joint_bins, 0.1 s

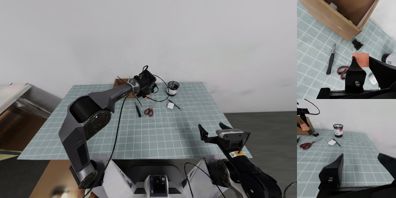R joints -2 1 1 8 25 -12, 175 -287 125, 93 1 -37, 5 -100 8, 100. L joints -38 117 -100 20 62 -81, 413 51 108, 37 7 -93, 55 -82 16, 36. Camera 19 30 564, 61 1 -79, 0 -100 -2

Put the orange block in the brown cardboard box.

128 128 128 128 128 128 255 137 123 123 118 131 151 0
